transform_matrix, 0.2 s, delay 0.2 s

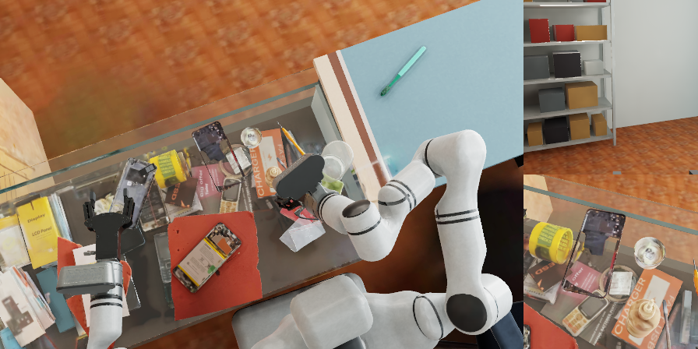R 324 -31 122, 42 15 -89, 35 -94 0, 62. L 429 328 158, 94 -24 -26, -25 -97 -2, 62. Camera 157 100 1252, 19 -7 -98, -35 -94 0
right matrix: 0.838 0.346 0.423 0.324 0.310 -0.938 0.153 -0.031 0.450 0.003 -0.893 0.122; gripper: 0.062
left matrix: 0.247 -0.252 0.936 0.429 -0.082 -0.968 -0.239 0.328 0.966 -0.018 -0.260 0.158; gripper: 0.062

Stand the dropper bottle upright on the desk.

right matrix: 0.842 0.346 0.414 0.321 0.312 -0.938 0.149 -0.030 0.440 0.004 -0.898 0.114
